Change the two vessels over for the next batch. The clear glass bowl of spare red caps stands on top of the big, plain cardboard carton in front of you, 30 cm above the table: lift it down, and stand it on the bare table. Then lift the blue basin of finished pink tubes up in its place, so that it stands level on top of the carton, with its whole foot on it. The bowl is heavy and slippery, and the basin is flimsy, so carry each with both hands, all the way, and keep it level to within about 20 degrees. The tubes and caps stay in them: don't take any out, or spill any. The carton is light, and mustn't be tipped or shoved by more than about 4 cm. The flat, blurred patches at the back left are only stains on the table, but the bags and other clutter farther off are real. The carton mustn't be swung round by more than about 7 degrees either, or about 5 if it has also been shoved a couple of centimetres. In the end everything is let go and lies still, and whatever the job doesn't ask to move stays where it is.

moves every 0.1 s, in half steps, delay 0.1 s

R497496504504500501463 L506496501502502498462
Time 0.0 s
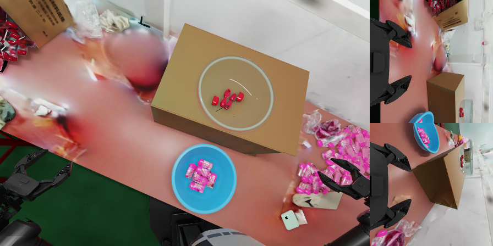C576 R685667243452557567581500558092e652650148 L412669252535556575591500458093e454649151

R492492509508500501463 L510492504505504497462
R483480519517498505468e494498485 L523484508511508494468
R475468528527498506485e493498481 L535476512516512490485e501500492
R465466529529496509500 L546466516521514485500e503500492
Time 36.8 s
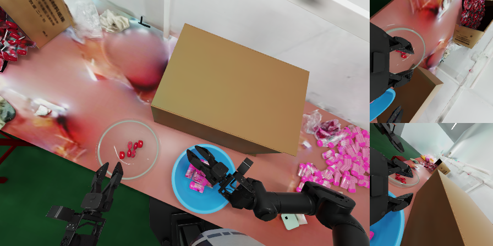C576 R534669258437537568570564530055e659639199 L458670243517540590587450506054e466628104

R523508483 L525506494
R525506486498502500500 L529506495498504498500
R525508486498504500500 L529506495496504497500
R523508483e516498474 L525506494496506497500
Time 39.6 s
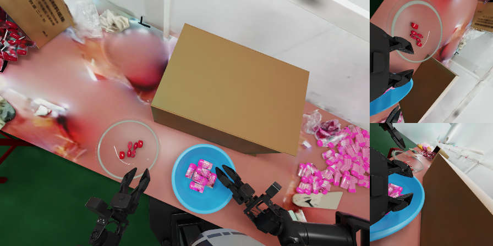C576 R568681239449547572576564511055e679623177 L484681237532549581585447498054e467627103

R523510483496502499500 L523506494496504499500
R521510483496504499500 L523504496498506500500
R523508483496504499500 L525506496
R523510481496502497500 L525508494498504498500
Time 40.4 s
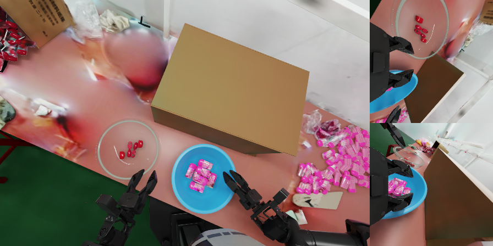C576 R578684233454552572578563505055e682617173 L492684235537552577584446496054e466627104

R521508483 L525506494498504498500
R521508485496504499500 L523506494496504497500
R523508483494504497500 L523506494498506500500
R523508481496504497500 L525504494498506500500
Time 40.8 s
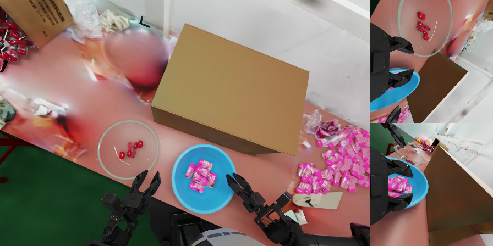C576 R583686230456554572579562502055e684614172 L496685234539553575584446495054e466628104

R523508481496504497500 L525506494
R524512479494502497500 L525506496498504498500
R525510482496502497500 L525506494498506498500
R525508484496504497500 L523506494498506498500
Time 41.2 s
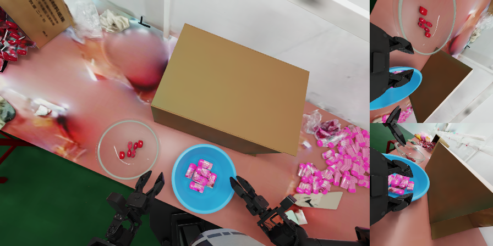C576 R588687226459557571580560498055e685610171 L501687233542554573584445493054e466628105

R521508483496504497500 L523506494
R521508483496504497500 L521506493496504499500
R519508485496502497500 L521506495
R518508487496502497500 L519502497498504498500
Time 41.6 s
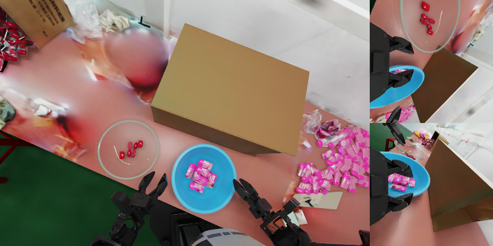C576 R592688223461559571581559495055e685608170 L504688232543555572583445492054e465629106

R516506488496502497500 L519504495
R514506488 L515504496
R512504490498502500500 L515504496500504500500
R512504490498502498500 L512502498
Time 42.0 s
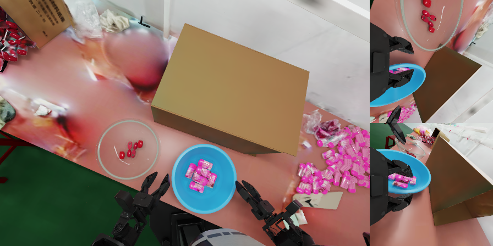C576 R595689221463561571582557493055e686606170 L506689231545555570583445491054e465630106

R511504492 L513502496498502498500
R509504493496502499500 L511502496
R509504493 L511502498
R507504493 L511502498498502500500
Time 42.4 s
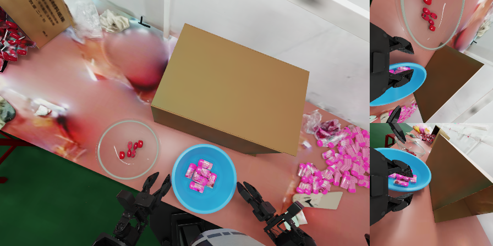C576 R597689220465562570582556492055e686605170 L508690231546555570582444490054e465630107

R508504491498502498500 L511502498
R509504491 L511502498
R507504493 L511502496500504500500
R507504493 L511502498
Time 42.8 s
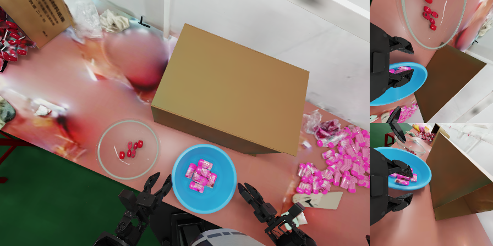C576 R598690219466563570583556490055e686605169 L509690230546556569583444490054e465630107

R509504493498502500500 L511502498
R509504493 L511502498
R509504493498502498500 L509500497498502498500
R507504493 L509500497
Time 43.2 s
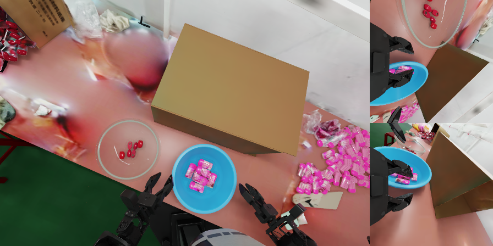C576 R600690218467564570583555489055e687604169 L511690230547556568582444489054e465631107

R505502497 L504502499
R502502498 L502502498
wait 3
R498508502 L506508501
R493514503 L510514502
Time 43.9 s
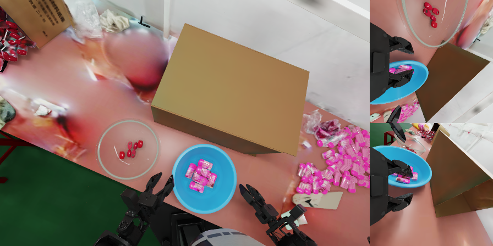C576 R600691217467564570583555489055e686605169 L512691230548556568582444489054e465631108

R491516507 L514514504
R491516509 L513514506
R492516509 L513514506
R492516509 L511514506500502500500
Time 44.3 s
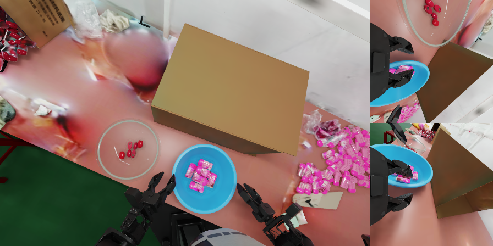C576 R598694218467564569583555489055e686608169 L514695231548556568582444489054e466633109

R493512507 L512510504
R493512507 L510510504
R491516507 L512514504
R491516509500502500500 L511514506
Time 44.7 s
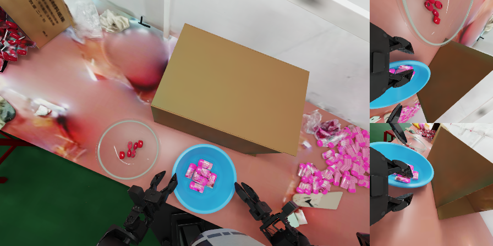C576 R597697219467564569583555489055e684612169 L516697231548556567582444488054e466635110

R491516509 L513514506
R491516509 L513514506
R492514509 L511512506
R492512509 L509510506
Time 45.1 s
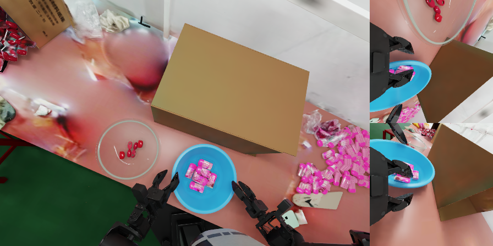C576 R595700220468564570583555488055e683615169 L518700232548556567582444488054e467637111

R495508505 L506506503
R497508506 L506506503500502498500
R497510506 L508508503
R495508505 L507508505
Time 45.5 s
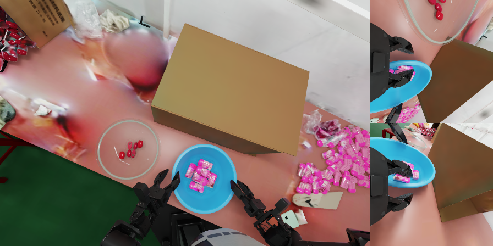C576 R594702221468564570583555488055e682617169 L519702233549556567582444487054e468638112

R493508505500502502500 L508506503
R495508505 L506506503
R495508507 L508506503
R495506507 L508506503
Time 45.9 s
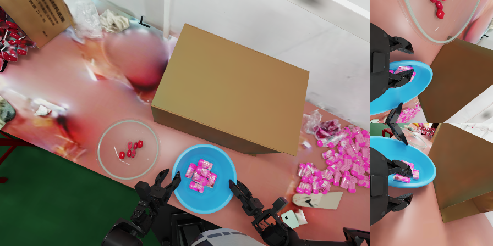C576 R593704221468564569582555487055e681619169 L520703233549556566582444487054e468639113

R495506507 L508504503
R495508505 L506506503
R495508505 L505506505
R495508505 L506506503
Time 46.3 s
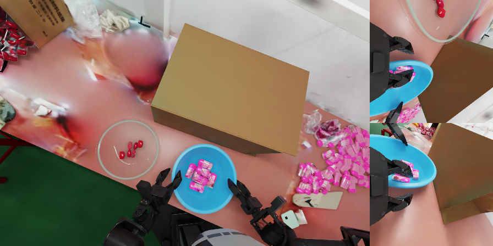C576 R592705221468564570582555487055e681621169 L521705234549556566582444487054e469640114

R495508505 L508504503
R495506505 L508506503
R497504506 L506502503
R497502504502500500460 L504500503500500500460
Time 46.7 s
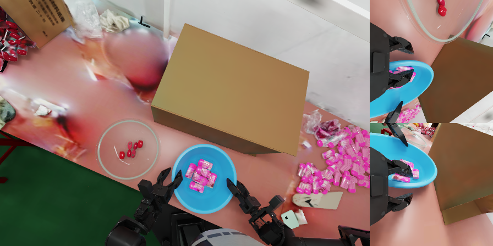C576 R591707222468564570582555487055e680622169 L523706234549556566582444487054e469641115

R497500504502500500460 L502498502500500500460
R499498504500500500460 L502498500500500500460
R500500502500500500473 L500498500500500500473
R502500502500502500485 L498500502500500500483
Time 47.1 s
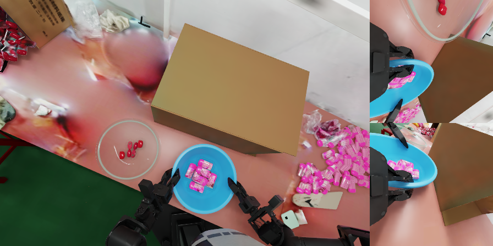C576 R591707222468564570582555487016e680623169 L523706234550556566582444487018e469642115

R502500502500500500485 L498500502500500500483
R502500502500500500485 L498500502500500500483
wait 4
R502492502 L498492500
R502486502 L498484500
R502466502 L498464502
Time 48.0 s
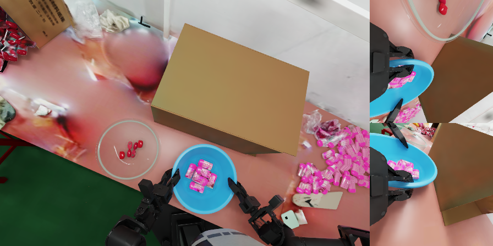C576 R591706222468564569582555487016e680621169 L523705234550556566581443487018e469641115

R502450502 L497448504
R482438511500498500490 L479436505502496500490
R462434520500496500490 L457432505502494500490
R444436532502492500490 L438434508504490503490
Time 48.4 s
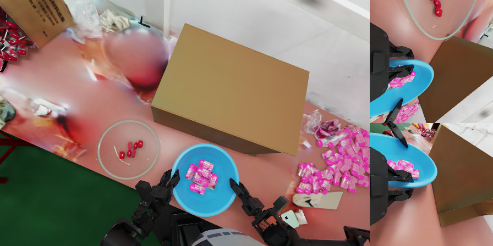C576 R589696223467565569583555488016e682618170 L521696234549557566581443489018e468639113

R437442536502490500490 L430438509504488503490
R434442542502488502490 L428442507502486502490
R436440546502486502490 L430440507502484502490
R438436547504486503490 L432440507504484503490e505484483
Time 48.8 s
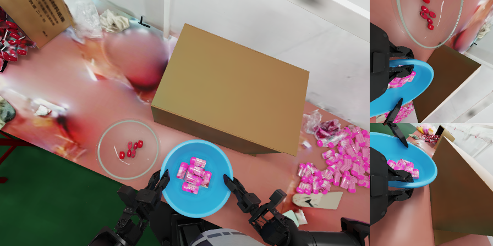C576 R574684231461565565584555496017e680620176 L506683235542557571582443497018e465634110

R438436547504486501490e485522532 L434440508504486501490
R436436544504486501490 L432440507502484502490
R436434544504486503490 L432438505502484502490
R438430543504486503490 L439436504502486502490
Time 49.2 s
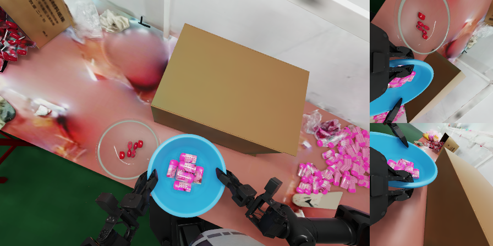C576 R562673238454565560583555505017e676624185 L493671236535557575582443506018e464630107

R443426541504486501490 L441434503502486502490
R449420540504488501490 L449428502502486502490
R453416539504488503490 L455424501501486504490
R472412546506490503490 L475420514503490505490
